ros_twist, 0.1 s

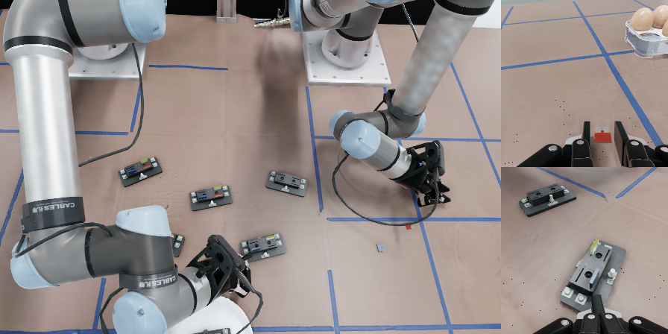R 654 53 20, -48 56 -68, 76 65 0, 0. L 493 545 22, 19 84 -50, 97 -22 -1, 26. Camera 871 14 798, -50 6 -86, 2 100 6

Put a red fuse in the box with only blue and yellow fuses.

right_twist: {linear: {x: 0.000, y: 0.000, z: 0.000}, angular: {x: 0.00, y: 0.00, z: 0.00}}
right_gripper: {position: 0.000}
left_twist: {linear: {x: 0.000, y: 0.001, z: -0.014}, angular: {x: 0.00, y: 0.00, z: 0.00}}
left_gripper: {position: 0.026}
